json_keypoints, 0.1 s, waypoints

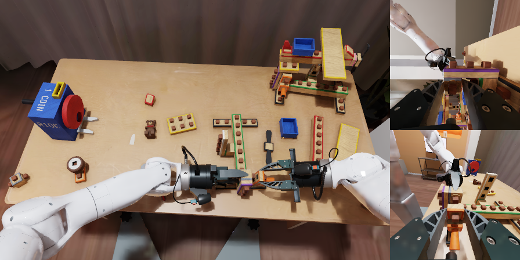R 355 -225 91, 2 92 -40, 99 2 10, 30. L 354 -170 96, 7 -100 1, 0 -1 -100, 31. Camera 105 -46 829, 47 3 -88, 7 -100 0
{"right": {"points": [353.4, -335.3, 138.3, 330.4, -225.8, 88.1, 380.5, -224.5, 93.1]}, "left": {"points": [344.9, -50.3, 95.1, 353.9, -170.2, 70.8, 353.9, -169.7, 121.6]}}

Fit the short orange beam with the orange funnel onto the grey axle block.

{"right": {"points": [351.5, -333.4, 151.6, 345.9, -226.0, 97.5, 365.6, -225.1, 100.9]}, "left": {"points": [345.0, -50.1, 95.9, 354.0, -169.7, 86.2, 354.1, -169.7, 106.2]}}
